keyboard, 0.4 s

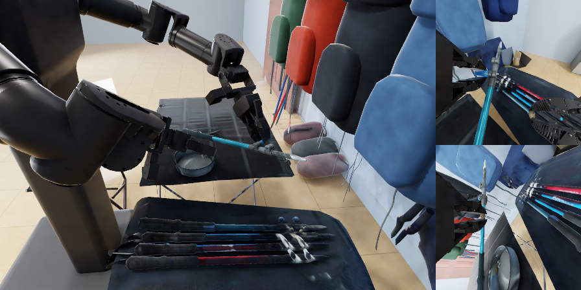R -23 465 659, 80 53 30, -53 38 76, 13. L 139 433 680, 39 65 -66, -42 76 50, 18. Camera 627, 0 56 83, 100 0 0

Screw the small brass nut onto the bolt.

R> d30 r9 s15 q9 l13 x13 L> x18
